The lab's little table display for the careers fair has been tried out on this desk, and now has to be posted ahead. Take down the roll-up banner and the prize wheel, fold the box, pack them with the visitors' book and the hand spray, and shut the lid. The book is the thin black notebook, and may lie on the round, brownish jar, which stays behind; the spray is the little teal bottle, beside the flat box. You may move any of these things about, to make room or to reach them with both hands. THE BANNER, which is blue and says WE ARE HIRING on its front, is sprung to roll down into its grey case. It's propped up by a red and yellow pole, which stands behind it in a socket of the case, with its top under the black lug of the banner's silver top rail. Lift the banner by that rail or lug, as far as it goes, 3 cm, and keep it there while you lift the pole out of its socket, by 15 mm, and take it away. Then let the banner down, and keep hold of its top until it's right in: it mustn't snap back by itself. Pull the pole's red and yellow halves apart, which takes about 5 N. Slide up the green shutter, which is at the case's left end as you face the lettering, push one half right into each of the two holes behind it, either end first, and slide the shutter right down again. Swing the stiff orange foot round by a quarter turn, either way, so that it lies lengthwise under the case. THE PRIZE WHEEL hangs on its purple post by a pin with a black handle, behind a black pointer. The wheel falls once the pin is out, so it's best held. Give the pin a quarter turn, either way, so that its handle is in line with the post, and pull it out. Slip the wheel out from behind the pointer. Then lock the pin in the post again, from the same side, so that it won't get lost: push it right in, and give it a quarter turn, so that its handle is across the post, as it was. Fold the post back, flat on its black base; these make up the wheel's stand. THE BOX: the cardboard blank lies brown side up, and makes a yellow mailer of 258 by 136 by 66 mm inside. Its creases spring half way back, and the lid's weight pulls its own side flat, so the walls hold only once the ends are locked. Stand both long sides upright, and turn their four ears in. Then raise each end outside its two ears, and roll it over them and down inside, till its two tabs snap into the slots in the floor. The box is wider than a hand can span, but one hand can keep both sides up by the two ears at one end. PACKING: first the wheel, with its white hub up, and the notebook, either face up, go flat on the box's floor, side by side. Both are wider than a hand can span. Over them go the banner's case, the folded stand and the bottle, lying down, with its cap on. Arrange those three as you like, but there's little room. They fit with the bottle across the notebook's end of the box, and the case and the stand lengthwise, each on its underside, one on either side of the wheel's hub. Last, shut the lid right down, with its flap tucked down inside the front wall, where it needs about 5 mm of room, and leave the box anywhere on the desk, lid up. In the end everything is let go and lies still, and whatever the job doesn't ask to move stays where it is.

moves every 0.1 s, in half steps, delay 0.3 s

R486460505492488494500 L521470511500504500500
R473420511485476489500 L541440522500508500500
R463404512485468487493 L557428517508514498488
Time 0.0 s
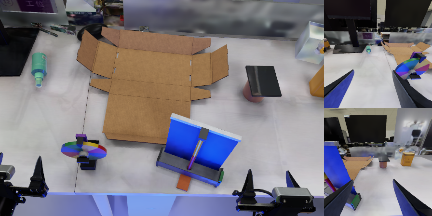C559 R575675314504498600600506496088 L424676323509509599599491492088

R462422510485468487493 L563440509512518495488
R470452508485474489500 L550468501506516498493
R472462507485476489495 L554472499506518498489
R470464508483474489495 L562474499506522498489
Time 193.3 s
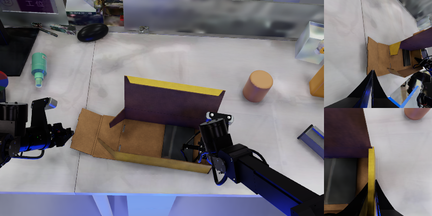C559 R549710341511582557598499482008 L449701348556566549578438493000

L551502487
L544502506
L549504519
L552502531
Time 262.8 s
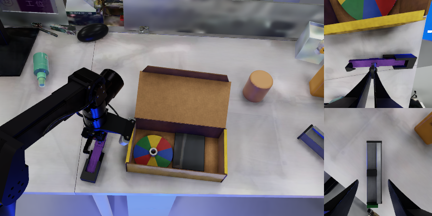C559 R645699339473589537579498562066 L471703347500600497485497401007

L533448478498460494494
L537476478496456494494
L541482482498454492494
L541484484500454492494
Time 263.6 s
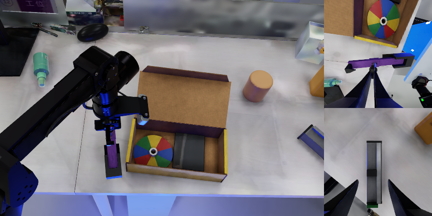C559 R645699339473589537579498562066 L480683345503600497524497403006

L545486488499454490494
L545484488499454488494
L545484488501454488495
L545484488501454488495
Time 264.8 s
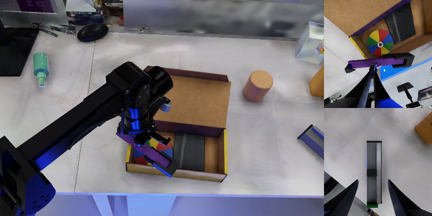C559 R645699339473589537579498562066 L496683338509600501587493452006

L542482494501460488495
L534482496503470490494
L528488499504478492494
L522492501506484492495
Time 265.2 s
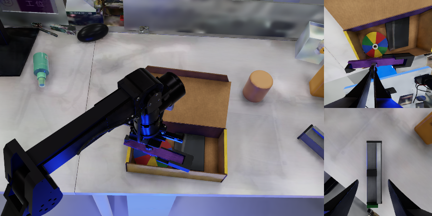C559 R645699339473589537579498562066 L502683335510599503597491477006

L520494503506486492494
L520492503506488492494
L520490503505488490494
L518492503506490492495
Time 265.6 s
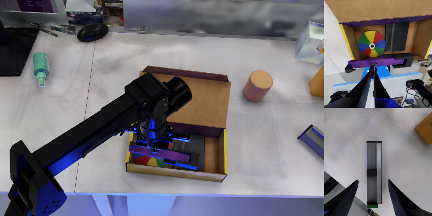C559 R645699339473589537579498562066 L505685334511599503599490490006

L516486503506494492494
L514480505506498492495
L510480505506498492495
L510480505506500492494
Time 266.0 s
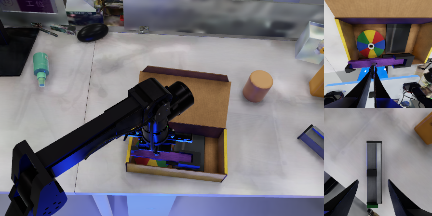C559 R645699339473589537579498562066 L506687333511599504599489496006

L510480505506500492495
L510480505506500492495
L508480506506500494495
L506484504504500496495
L504490502
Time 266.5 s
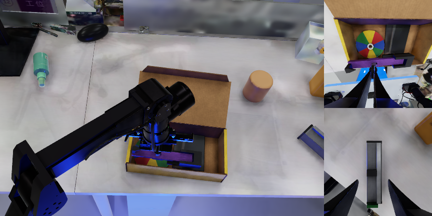C559 R645699339473589537579498562066 L507687333512599505599489497006

hold
hold
hold
L500524498498500506495
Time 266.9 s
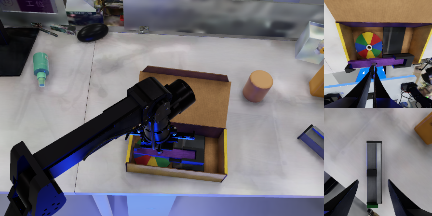C559 R645699339473589537579498562066 L508685334514599506599486497006

L500548496495500514495
L502570498493500518495
L500580500493500518495
L498562502495500512495
L500544504498498508495
L500536502
L498538500
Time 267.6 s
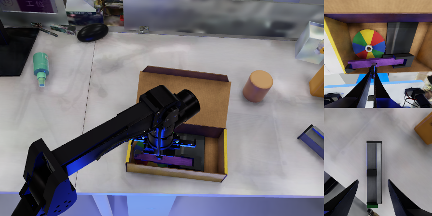C559 R645699339473589537579498562066 L508695333505600503600495496006

L498528500
L498518500
L496512500498500504518
L496512500498500504519
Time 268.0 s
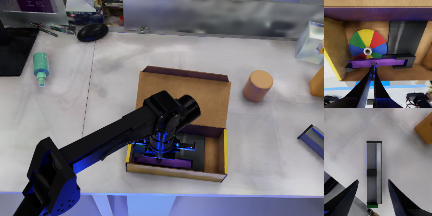C559 R645699339473589537579498562066 L508700334504600503600496497006

L496512498498500504514
L494516496496500506500
L494514496496500506500
L494510498
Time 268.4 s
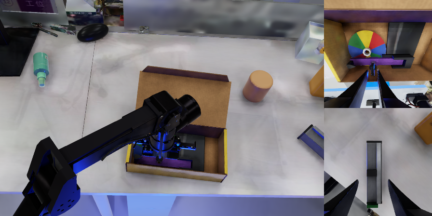C559 R645699339473589537579498562066 L509700334505600504600495497022

L496502500
L490458507502500500500
L481416511504500502500
L459430528508496502506
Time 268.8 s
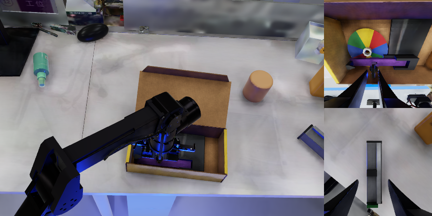C559 R645699339473589537579498562066 L508702333502600502600498497023

L438470541510494503506
L429496552510494503500
L458496538510498501500
L462494538512498499505
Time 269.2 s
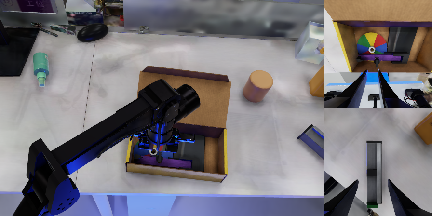C559 R645699339473589537579498562066 L505691336503600505600497499027

L456500538512500499505
L441500553514496501500
L456496544512496501500
L460498540512498499505
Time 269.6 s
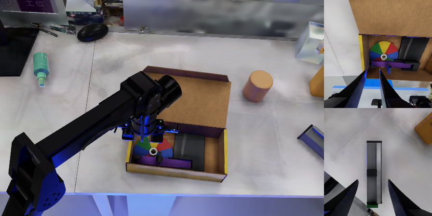C559 R645699339473589537579498562066 L495692343501600509600499502031

L456500540512500499505
L441500553514496499500
L456496542512496501500
L460496538512498501505
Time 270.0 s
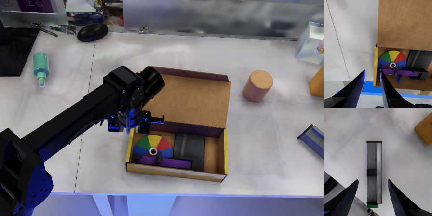C559 R645699339473589537579498562066 L487692349500599514600499504034

L456498540512498499505
L439500553514496499500
L454498542512496501500
L460496540512498501505
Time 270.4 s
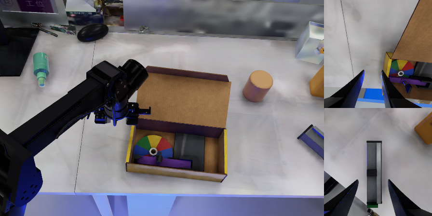C559 R645699339473589537579498562066 L478693356499598520600499507039

L456498542512500501505
L439498553516496501500
L454496538512496501500
L460494538512498501505
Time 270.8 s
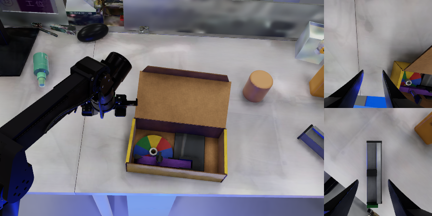C559 R645699339473589537579498562066 L468694364498596526599499510044

L456496544514500499500
L439498553516496499500
L456496540512496499500
L462494538512498499500
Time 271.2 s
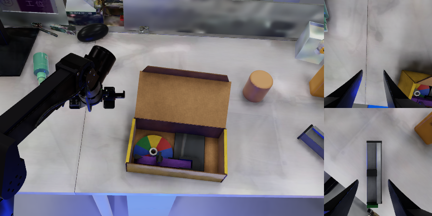C559 R645699339473589537579498562066 L460694370497595531599499513047

L456496544512500501500
L439500555514496501500
L456502540510496501500
L462500538510498501509
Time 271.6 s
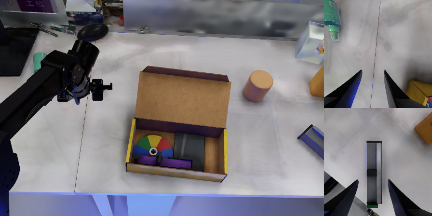C559 R645699339473589537579498562066 L450694378496592538599498516050

L456498546512500501509
L441500557516496501505
L456500540512498499500
L462498540512498499505
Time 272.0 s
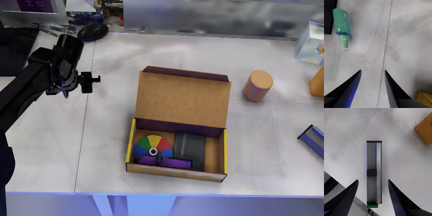C559 R645699339473589537579498562066 L441695385494590543598498519055

L456498546512500499505
L443500557514498499500
L454498540510496501500
L460498540512498501505
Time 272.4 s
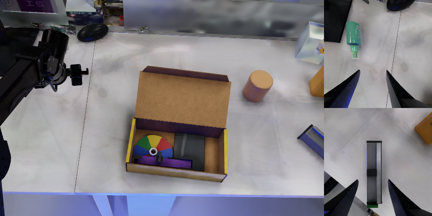C559 R645699339473589537579498562066 L432696392492587548598497521061

L460498544512500501505
L452498549514498501500
L452496541512496501500
L468502534510498499500
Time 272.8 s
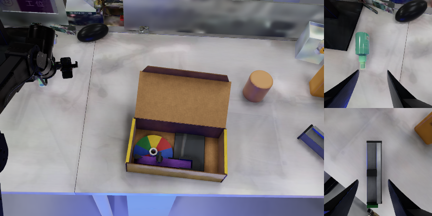C559 R645699339473589537579498562066 L423696399490585552597496524065

L477506529510500499500
L483508525508502500500
L485506523508502500500
L485504519
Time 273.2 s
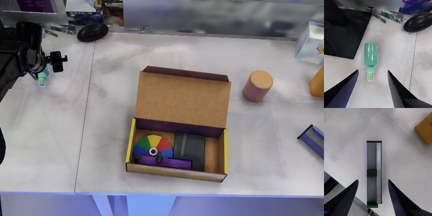C559 R645699339473589537579498562066 L415697405488582556596496527066

L487502519506500500500
L489500519506500500500
L489502517506500500500
L487500517506500500500
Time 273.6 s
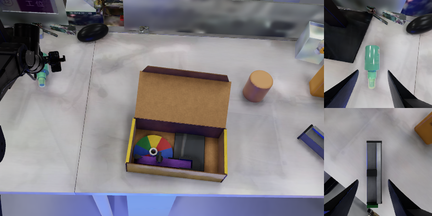C559 R645699339473589537579498562066 L412700407488581557596495527066

L491498514
L497496510
L498494508
L500494508
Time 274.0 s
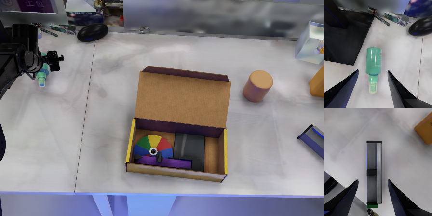C559 R645699339473589537579498562066 L411701409488580558596495528066

L500494508
L500494508
L498496506
L498496504
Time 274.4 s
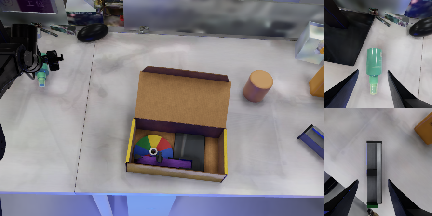C559 R645699339473589537579498562066 L410701409488580558596494528066

hold
hold
hold
hold
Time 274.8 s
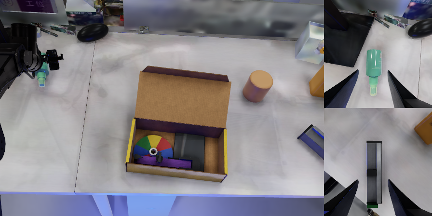C559 R645699339473589537579498562066 L410700410488579560596494527066

hold
L497520512498500500500
L493540524496500500500
L491554526492500498500
L491556524490500499500
L495532512494500500500
L498514500
L502500496498500500460
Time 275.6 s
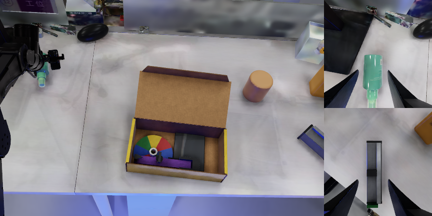C559 R645699339473589537579498562066 L409706414488580559596494527066

L502498498500500500460
L502500498500500500460
L500500498500500500460
L500500498500500500460
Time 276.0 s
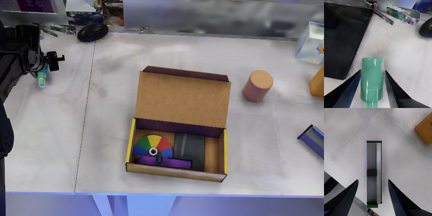C559 R645699339473589537579498562066 L409710416489581557596494527050

L500500498498500500460
L508456492
L515412483
L538396464502502496490
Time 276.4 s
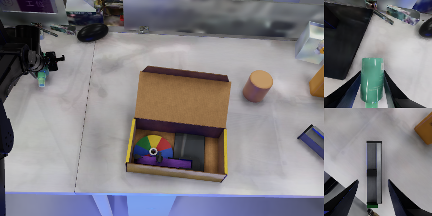C559 R645699339473589537579498562066 L409710416489581557596494527047

L562396451508504494490
L577418438506506492490
L579432436501506490490
L569442446504504492490
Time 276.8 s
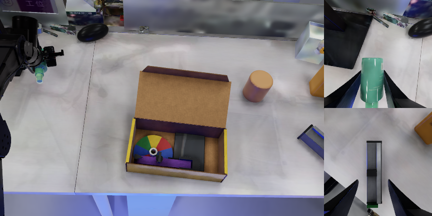C559 R645699339473589537579498562066 L412698411490583555596494526047

L562452455504502492490
L558462459504502494490
L535476476
L537478476502500496490
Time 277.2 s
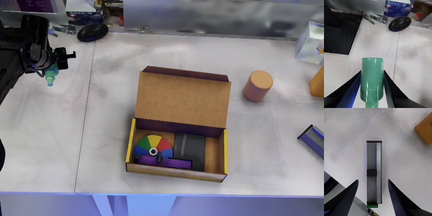C559 R645699339473589537579498562066 L425687400496583556597490522047

L546478470502500494490
L556474461502500494490
L545478476504502496490
L543484478504500496490
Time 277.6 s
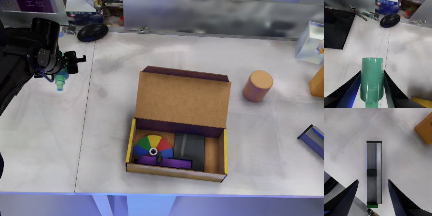C559 R645699339473589537579498562066 L435683393500583556597487520047

L547488474502500496490
L562482469504500494490
L547484480504502494490
L543488480504500496490
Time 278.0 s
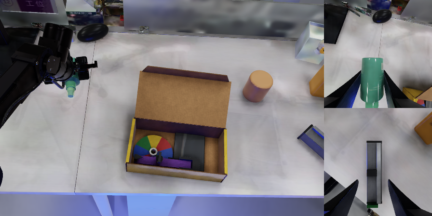C559 R645699339473589537579498562066 L445680387504583556597484518047

L549490475504500496490
L566488469504502494490
L551486481506502494490
L543488484506498494490
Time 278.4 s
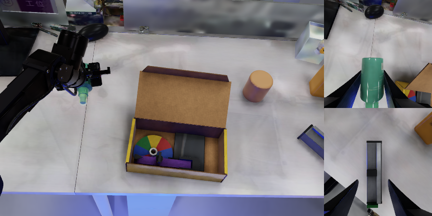C559 R645699339473589537579498562066 L455679381507583556597481515047

L549490479504498494490
L565490473504502492490
L549490479504502494490
L545492482504500494490
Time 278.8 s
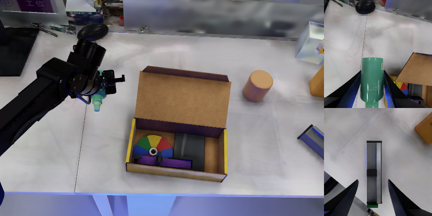C559 R645699339473589537579498562066 L465678376511582556597478513047

L553490479506500494490
L567492475506500494490
L551492483504500494490
L545492486504498494490
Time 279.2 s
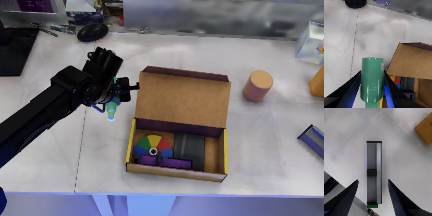C559 R645699339473589537579498562066 L476678370515582556596475510047

L553494483504498494490
L569496476504502494490
L553498483504502494490
L547498488504500494490
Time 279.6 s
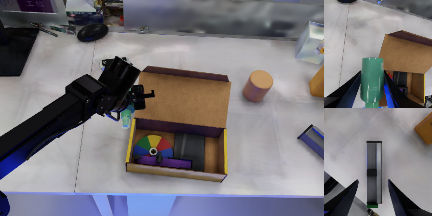C559 R645699339473589537579498562066 L486678365518581556596472508047

L555498487504498494490
L571502480504500494490
L553500485504500494490
L550500489504500494490
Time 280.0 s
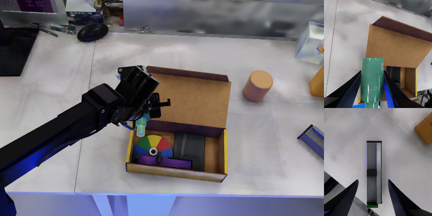C559 R645699339473589537579498562066 L496678360522580555595469506047

L558500489504500494490
L573504484504500492490
L555502487504500494490
L552504493504498494490
